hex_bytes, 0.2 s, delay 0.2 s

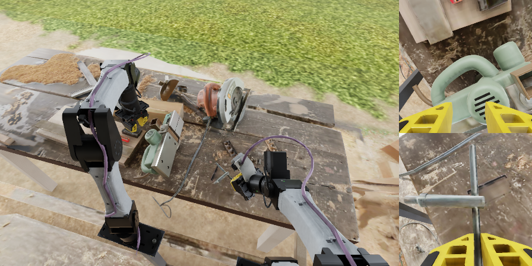R 125 668 330, -52 71 46, 71 7 70, 6. L -233 596 520, -1 100 -2, 61 2 79, 28. Camera 777, 0 78 63, 100 0 0

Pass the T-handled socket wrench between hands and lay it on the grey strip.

87E74386579483E856FFF6CA85C7F87FF812855B31
